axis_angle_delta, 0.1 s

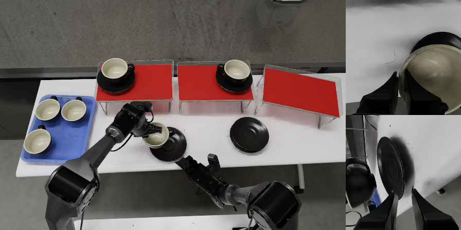R 275 -82 44, 67 51 -54, -43 -32 -84, 21. L 375 74 110, 16 -7 -98, -11 -99 5, 8. Camera 1 0 936, 48 -5 -88, -4 -100 3

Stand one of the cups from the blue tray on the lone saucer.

right position: -0.4 -0.5 0.1; rotation: 0.11 -0.80 -0.59 0.2; gripper: 2.2
left position: -0.3 -2.5 0.2; rotation: -0.24 -0.39 -0.89 2.4; gripper: 0.0
